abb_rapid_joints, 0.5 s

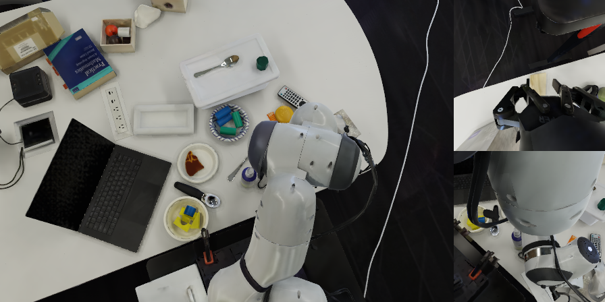R joints -30 47 -13 -130 4 157 -29, 252 -304 40, -35 10 -93, 28 96 0, 62. Camera 97 49 1443, 26 -9 -96, -35 -94 -1
MoveAbsJ [-29.7,46.8,-13.1,-129.7,3.8,156.9,-28.9], vmax, fine, tool0;
g_MoveTo 62.5;

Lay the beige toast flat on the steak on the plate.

MoveAbsJ [-32.1,50.6,-11.4,-127.7,4.7,160.2,-29.4], vmax, fine, tool0;
g_MoveTo 62.3;
